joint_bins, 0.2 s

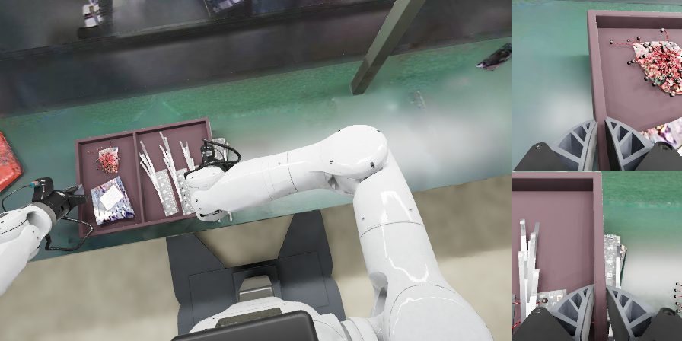R joints -21 -80 -21 -90 127 -10 -71, 412 53 83, 53 -1 -85, 0 -100 1, 10. L joints 25 -6 18 -90 -93 11 -1, 413 444 86, 57 -12 -81, -7 -99 10, 12. Camera 145 -25 958, 25 -4 -97, -18 -98 0

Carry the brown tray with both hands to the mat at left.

127 107 129 149 135 129 128 0 128 127 128 149 132 129 108 0
